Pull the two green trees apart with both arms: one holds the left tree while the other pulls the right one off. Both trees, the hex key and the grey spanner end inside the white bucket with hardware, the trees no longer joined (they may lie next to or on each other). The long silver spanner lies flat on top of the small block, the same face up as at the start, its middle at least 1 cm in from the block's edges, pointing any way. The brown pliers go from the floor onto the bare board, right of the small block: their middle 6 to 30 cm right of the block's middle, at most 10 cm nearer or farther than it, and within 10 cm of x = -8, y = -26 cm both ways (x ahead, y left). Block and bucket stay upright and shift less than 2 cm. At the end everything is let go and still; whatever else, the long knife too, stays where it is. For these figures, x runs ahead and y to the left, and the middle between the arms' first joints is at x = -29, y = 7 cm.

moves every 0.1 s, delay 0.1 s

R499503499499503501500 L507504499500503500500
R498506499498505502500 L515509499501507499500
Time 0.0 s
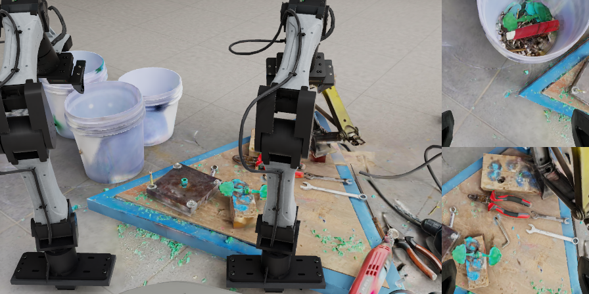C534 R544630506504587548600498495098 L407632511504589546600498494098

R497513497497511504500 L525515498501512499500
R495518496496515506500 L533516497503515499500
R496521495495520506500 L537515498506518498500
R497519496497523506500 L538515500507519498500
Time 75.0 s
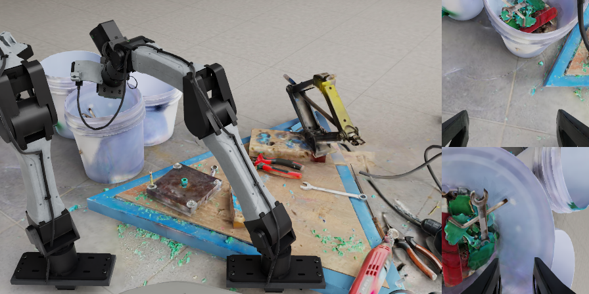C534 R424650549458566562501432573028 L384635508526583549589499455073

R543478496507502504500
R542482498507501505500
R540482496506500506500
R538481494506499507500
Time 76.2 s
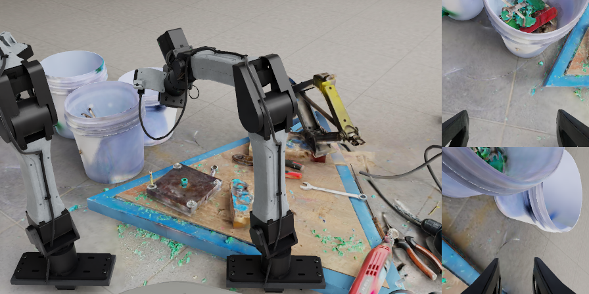C534 R464653542466568565507433574028 L384635508526583549589499455073

R541507482493502493500
R541510481491502492500
R542512480490502491500
R542512479490503491500
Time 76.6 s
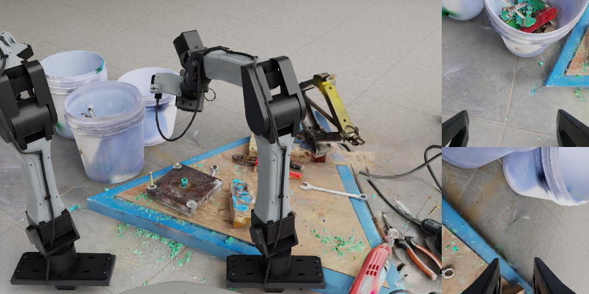C534 R478657539475575561508439579028 L384635508526583549589499455073

R543513478490503491500
R543513477490503490500
R544512478490503490500
R544512479490503490500
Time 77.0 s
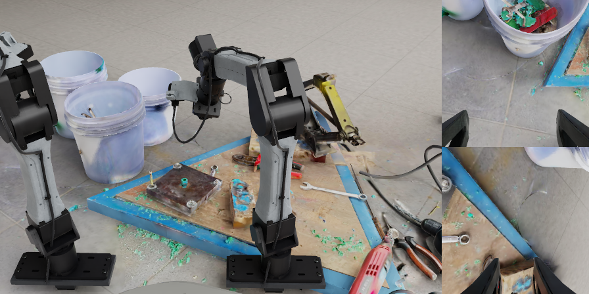C534 R490663535484583553508448585028 L384635508526583549589499455073

R545513478490503489505
R545513478490504489505
R545513477489503489500
R545513478489503489500
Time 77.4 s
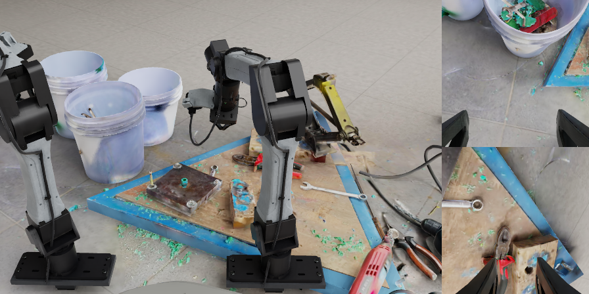C534 R503668531494589544509456589032 L384635508526583549589499455073

R545513478489503489500
R544514477489503488500
R544515477488503488500
R544516477488503488500
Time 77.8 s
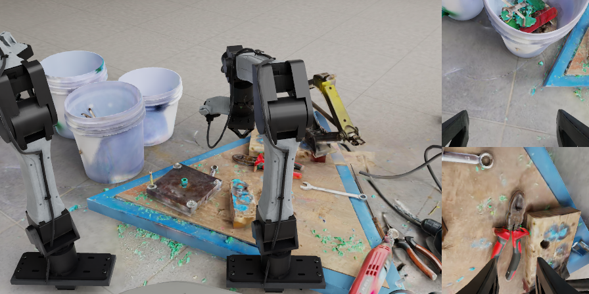C534 R516672527505593536511464593032 L384635508526583549589499455073

R544517477487503488500
R544519477486503488500
R544520477486503489500
R544521476485503489500
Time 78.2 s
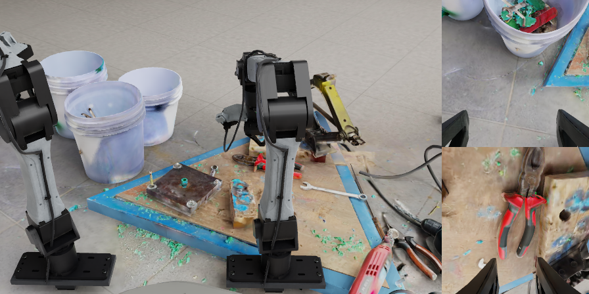C534 R529676523516595526515471595032 L384635508526583549589499455073

R544520476485503488500
R543519476485503488500
R542519476485503488505
R543518476485503489505
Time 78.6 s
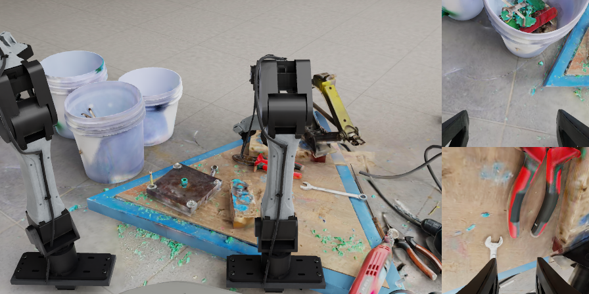C534 R542682519526595515519480596033 L384635508526583549589499455073

R543518476485502489500
R541517477485502489500
R529512481488500492500
R525509484490500493500
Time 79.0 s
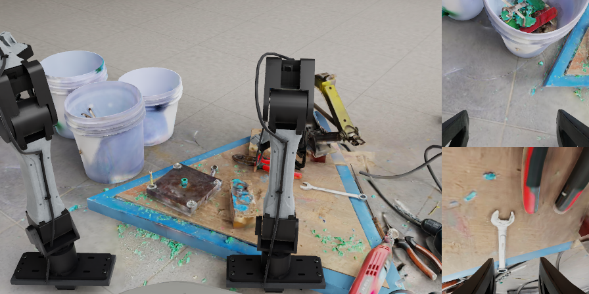C534 R555688514535594502524489597036 L384635508526583549589499455073

R522508485491500493500
R523508484490500493500
R521509484490500494500
R514506486491499496500
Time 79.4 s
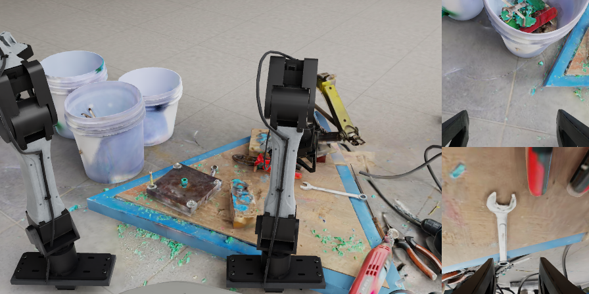C534 R562690513540592497526492596036 L384635508526583549589499455073

R511504487492499496500
R510503487493499497500
R511503487493499497500
R511504487493499497500
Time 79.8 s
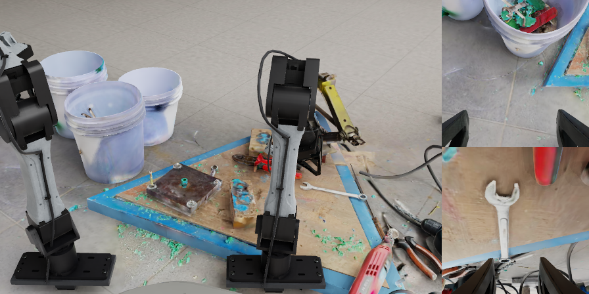C534 R565692512543590493527494596036 L384635508526583549589499455073

R510505487492499497500
R510505487492499497500
R508504487492499498500
R506501488494499498500
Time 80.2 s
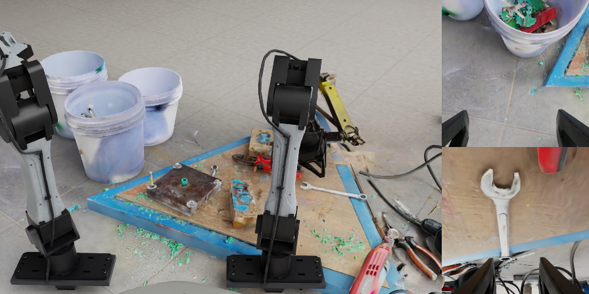C534 R567693511544589491528496596036 L384635508526583549589499455073

R503500489494498499500
R502500490495498499500
R502500489494498499500
R502500489495498499500
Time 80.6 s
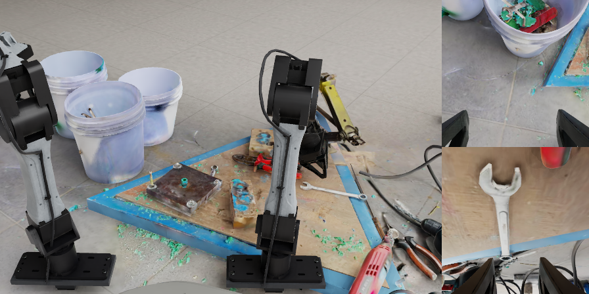C534 R568693511545589490528497596036 L384635508526583549589499455073

R501500489495499499500
R500499491496499500500
R500498494
R500498497
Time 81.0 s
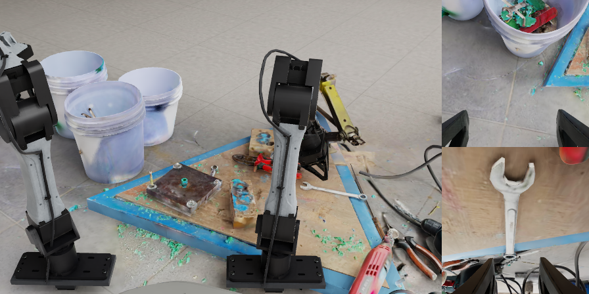C534 R569694509545588487527500596036 L384635508526583549589499455073

R500498498
hold
hold
R500498501
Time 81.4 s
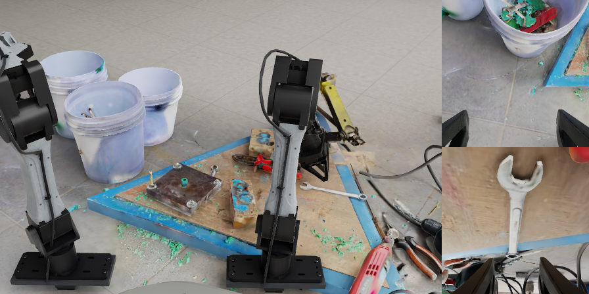C534 R569694508545588486526501596036 L384635508526583549589499455073

R500498501
R500498501
R500498501
hold
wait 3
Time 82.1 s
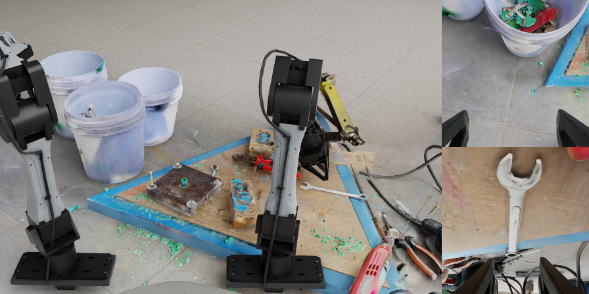C534 R569693508545588487526501596036 L384635508526583549589499455073

hold
R501510499
R503519497500501500500
R505527497
R507531501
R507529505
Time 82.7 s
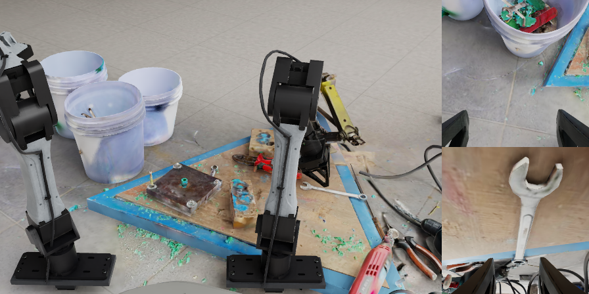C534 R569697505545588486528502596036 L384635508526583549589499455073

R506527506
R504519507
R502513506
R501509505
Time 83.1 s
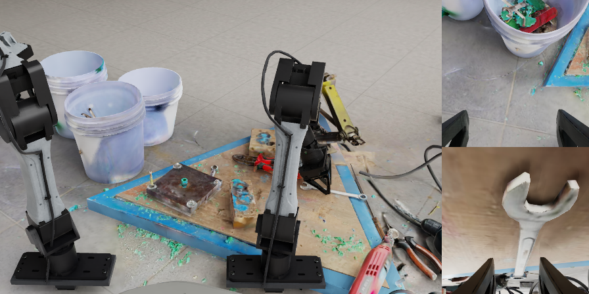C534 R571703505545588486528501596036 L384635508526583549589499455073

R500509503
R500509502499500500491
R500509501498500500491
R500507501498500500482
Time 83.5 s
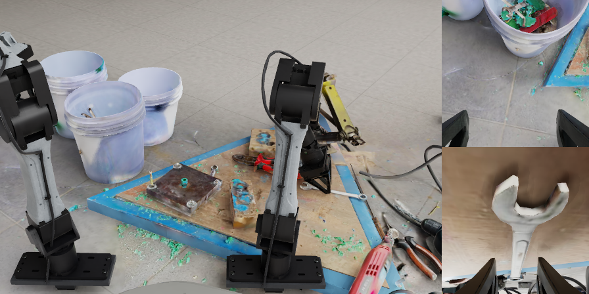C534 R571704506545588487528500596031 L384635508526583549589499455073

R500504501499500500482
R500501501500500500485
R500501501500500500489
R500501501500500500494
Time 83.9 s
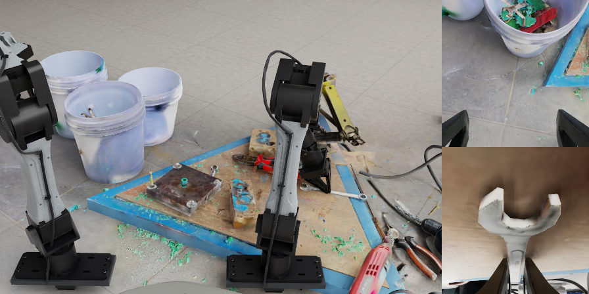C534 R571705506545588486528501596014 L384635508526583549589499455073

R500501501500500500494
R500494501500500500494
R499488501
R495473502
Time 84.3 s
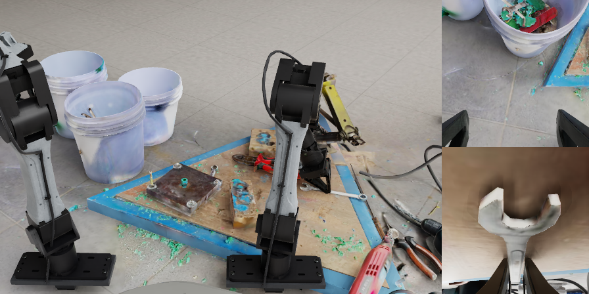C534 R571705506545588486528501596014 L384635508526583549589499455073

R491460503
R490456504
R489457502
R492467498
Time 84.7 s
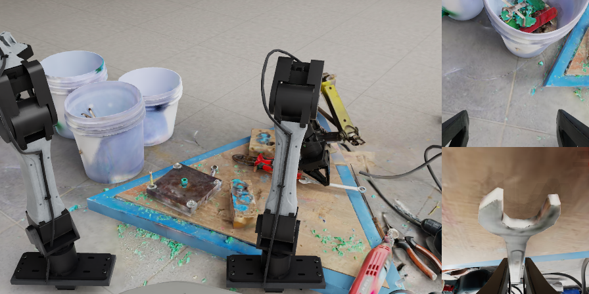C534 R570698508545588485527503596014 L384635508526583549589499455073

R495476496
R497483496
R497484499
R498484501504501499490
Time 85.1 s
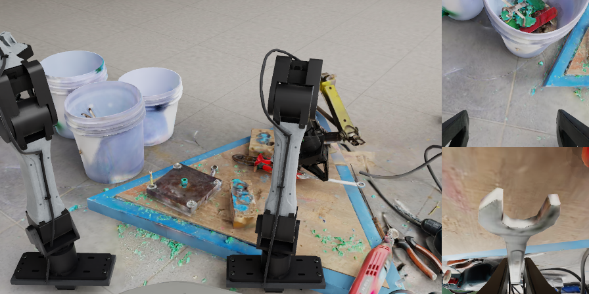C534 R569695507545588483527504596014 L384635508526583549589499455073

R498484502504501499490
R499485502504501499490
R499490502
R500496501
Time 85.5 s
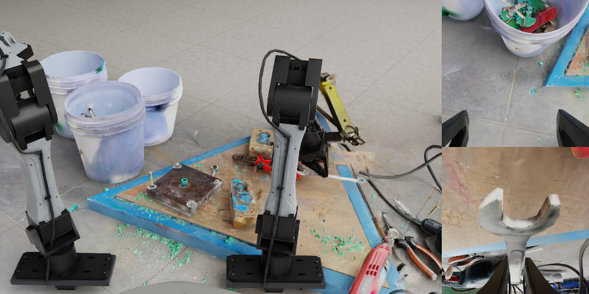C534 R568692507545588486528501596014 L384635508526583549589499455073

hold
hold
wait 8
R492501498500503500490
R484501496500506500490
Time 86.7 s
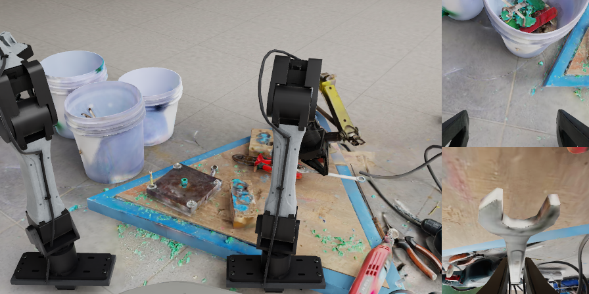C534 R568691507545588486528501596014 L384635508526583549589499455073

R472500492499510500490
R465500488499515501490
R461501484498518501490
R459501480498521501490
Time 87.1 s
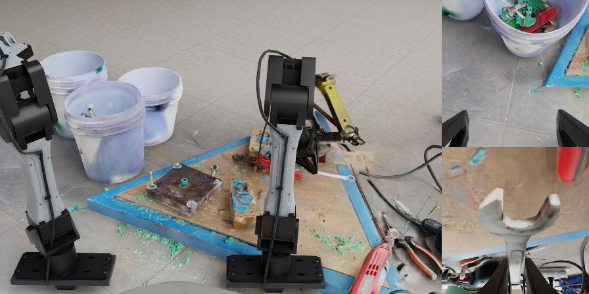C534 R560690508545588485535498594014 L384635508526583549589499455073

R458501478497522502490
R458500477497523502490
R458500477497523502490
R458500476496523501490
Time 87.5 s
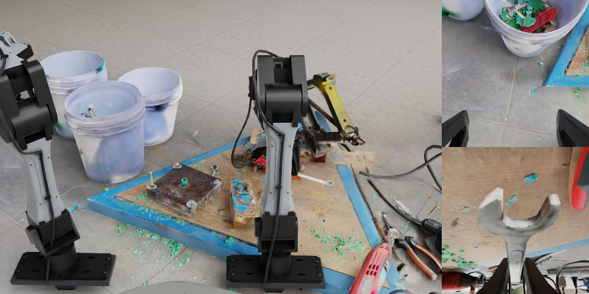C534 R547690506542588478550497587014 L384635508526583549589499455073

R458500476496523501490
R458499475495524501490
R458499475495524501490
R458498475495524501490
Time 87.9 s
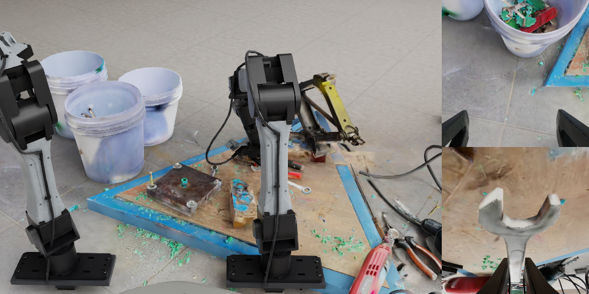C534 R534689503537589472565497576014 L384635508526583549589499455073

R458498475495524501490
R461498475495523501490
R471498478494519501490
R477502480494516500490
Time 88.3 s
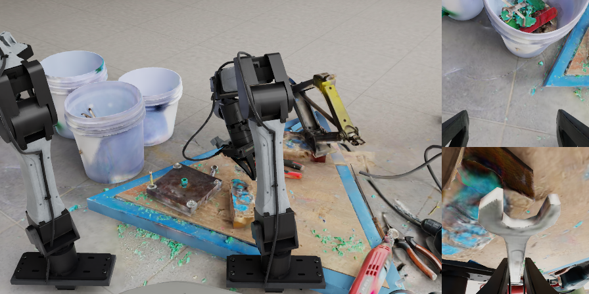C534 R521689500530589467577497563014 L384635508526583549589499455073

R481505482494514500490
R483508483494512500490
R484507484494510500490
R489506486494508500490
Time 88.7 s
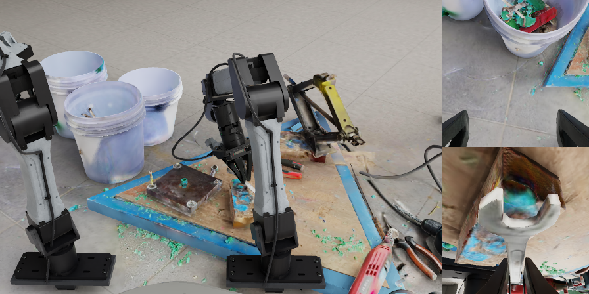C534 R515690498526589463584498554014 L384635508526583549589499455073

R493507488495506500490
R496508489495504501490
R497510490495503501490
R498512489495503500490
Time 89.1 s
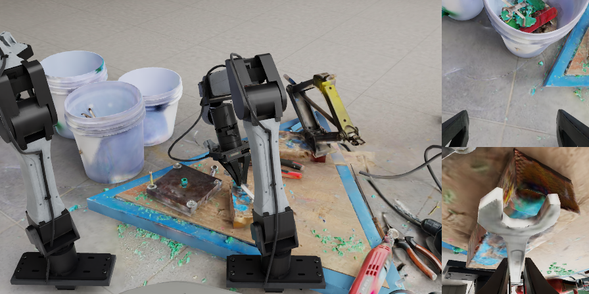C534 R513692497525589462586498551014 L384635508526583549589499455073

R498514488495503500490
R499512488495502500490
R499508489495502500490
R499506489495501500490
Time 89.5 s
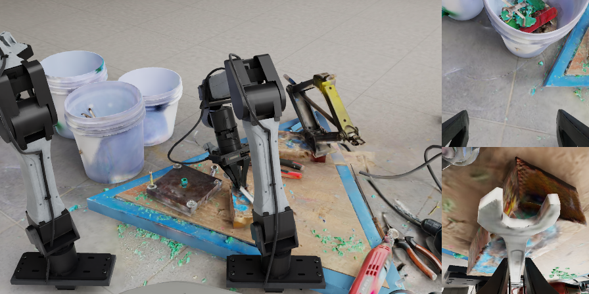C534 R513694497524589462587498550014 L384635508526583549589499455073

R499505488494501500490
R500505488494501500490
R500504488494502500490
R500503489495501500490
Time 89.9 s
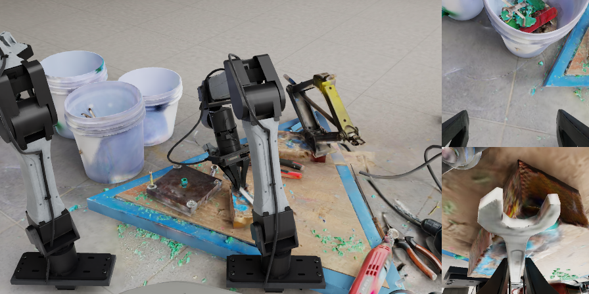C534 R513695497524589461587498550014 L384635508526583549589499455073

R500501492496501500490
R501500495
R501499497
R501499497
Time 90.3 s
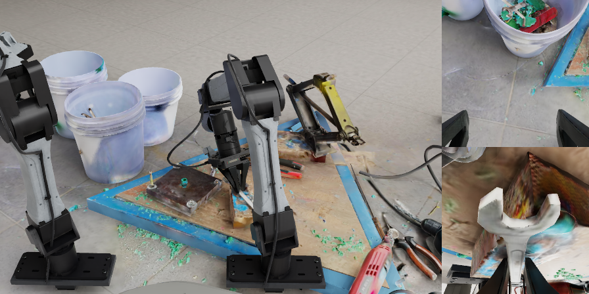C534 R512696495523588458587500549014 L384635508526583549589499455073

R501498498
R501499498
hold
hold
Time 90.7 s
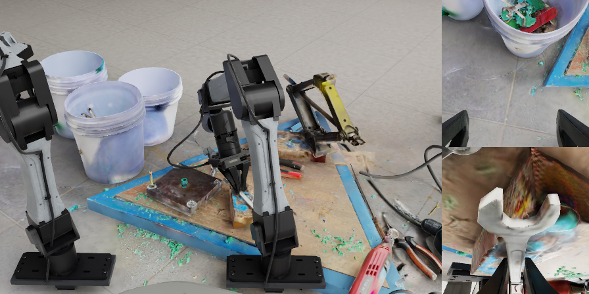C534 R513695494524587457587500549014 L384635508526583549589499455073

hold
R500500500500500500520
R500500500501500500520
R500500500501500500516
hold
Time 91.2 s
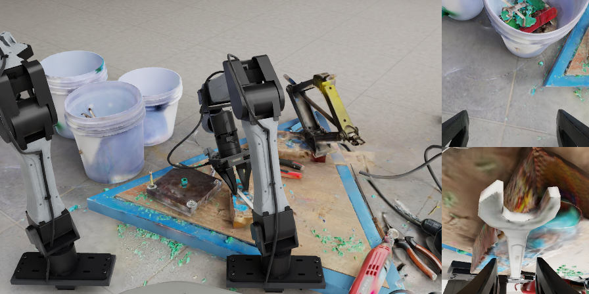C534 R513695494524587457587501549032 L384635508526583549589499455073

R499500502
R499500503
R499491503
R499481503
R504469502
R509459502504500502500
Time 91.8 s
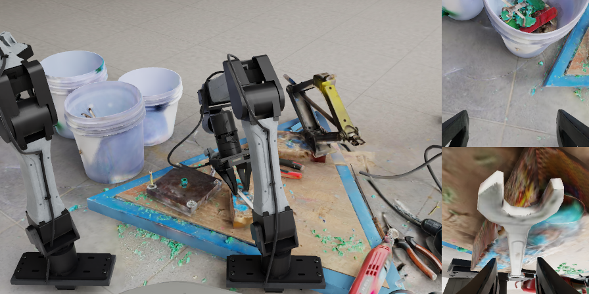C534 R513694493524586455587501549032 L384635508526583549589499455073

R522464498506500503500
R535472495508500504500
R544484493508500504500
R547492492508498503500
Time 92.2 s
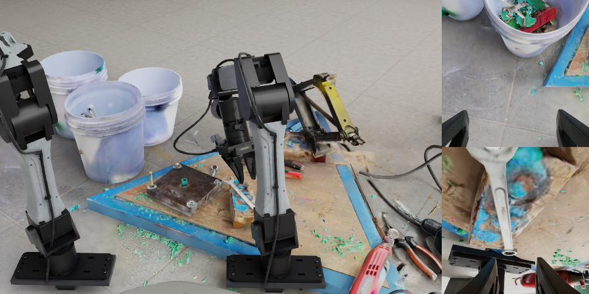C534 R519685492520589460589501546032 L384635508526583549589499455073

R545496497510497504500
R544497501511496504500
R545497503513495504500
R545497503513495504500
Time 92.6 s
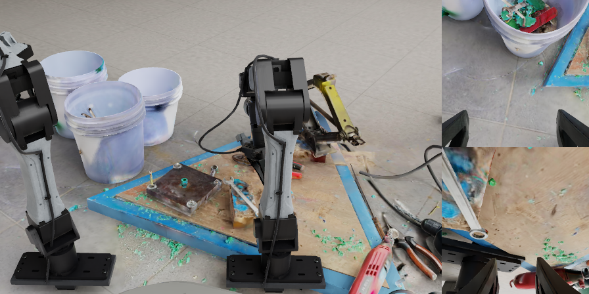C534 R532683487514592464591502542032 L384635508526583549589499455073

R545498502513494503500
R545498502513494503500
R545499500512494502500
R545499499512494502500
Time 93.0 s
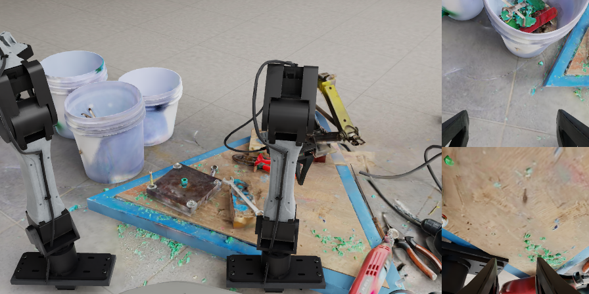C534 R546683484509596472592503540032 L384635508526583549589499455073

R545499498513493502500
R545499497513493502500
R545499496513493502507
R544499496513493502507
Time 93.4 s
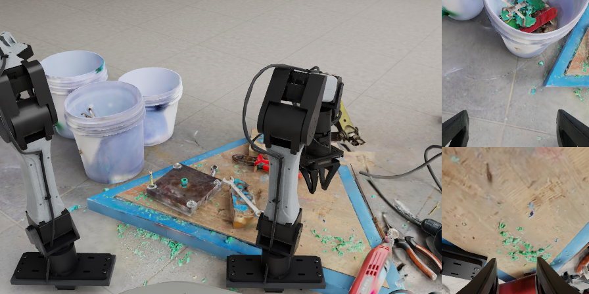C534 R559683479505598480592503538033 L384635508526583549589499455073

R543500495513493502508
R542500494514493502505
R541500493514493502507
R542500492514493502505
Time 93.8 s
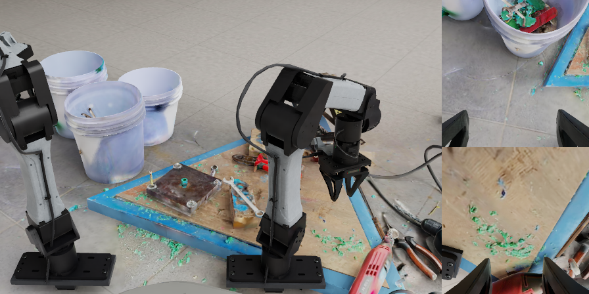C534 R572684473501599488593504537043 L384635508526583549589499455073

R542501492514493501508
R544501492513493501506
R547499493514494500508
R548498493514494499505
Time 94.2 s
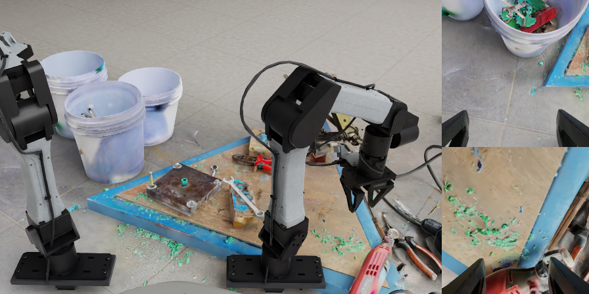C534 R582685466495600497593506536053 L384635508526583549589499455073

R548498491514494499508
R547499490513494499506
R547502489513495499507
R546504489512495499500
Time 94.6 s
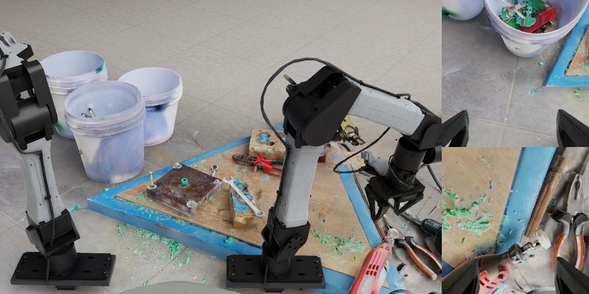C534 R592686460492600505593506536061 L384635508526583549589499455073

R545509489510495498505
R543511490509495497500
R532507494507495496500
R529508496506496496500
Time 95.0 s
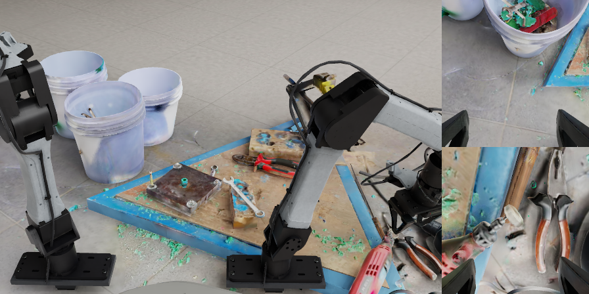C534 R604690454488598513593506536067 L384635508526583549589499455073

R528507497505496495500
R530509496504497495500
R527509495504498495500
R522505498503498495500
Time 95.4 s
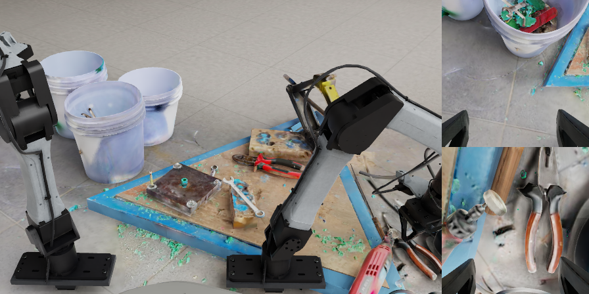C534 R609694452487598515592506538067 L384635508526583549589499455073

R520503499503498495500
R520502499503498495500
R521504498503499495500
R520505497503499495500
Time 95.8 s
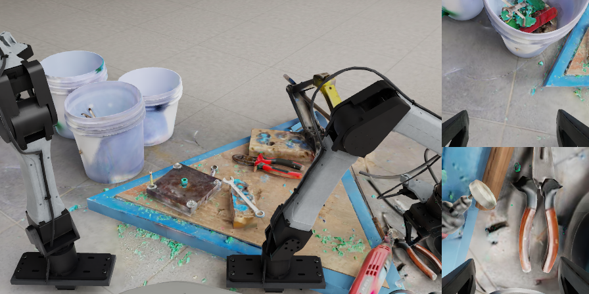C534 R612696451487598516592506539067 L384635508526583549589499455073

R520505498503499495500
R520504498503499495500
R519502499503499495500
R517501499503499495500
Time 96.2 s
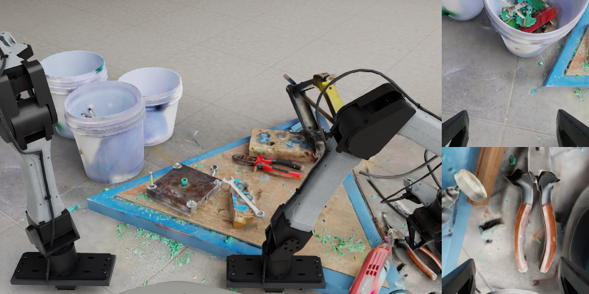C534 R614698450487598516592505539067 L384635508526583549589499455073

R514499500503499496500
R514499501503499496500
R513499501502499496500
R512499500502499496500
